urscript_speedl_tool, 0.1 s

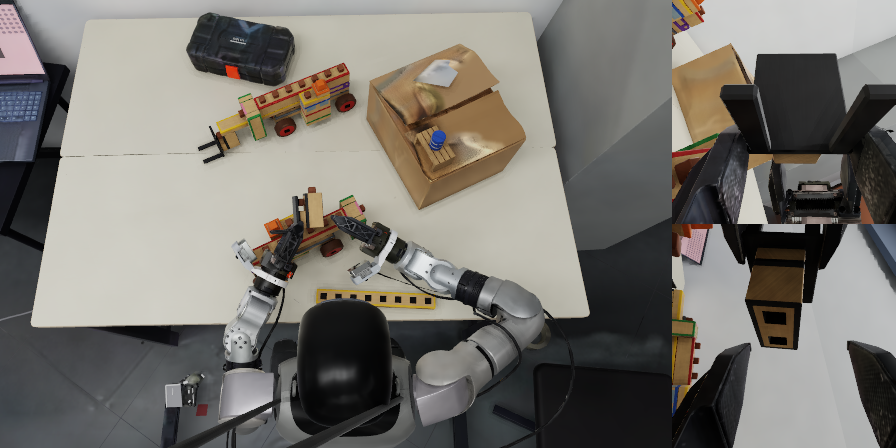R -6 827 288, -87 -25 41, 10 -93 -35, 55. L -81 833 276, 44 -23 87, 21 -91 -35, 51. Camera 1034, -1 95 32, 100 1 0

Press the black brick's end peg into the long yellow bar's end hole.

speedl(in_tool([0.000, 0.000, 0.000, 0.00, 0.00, 0.00]), a=5) # right
rq_move(82) # right
speedl(in_tool([-0.018, 0.006, -0.019, -0.04, -0.06, -0.21]), a=5) # left
rq_move(220) # left
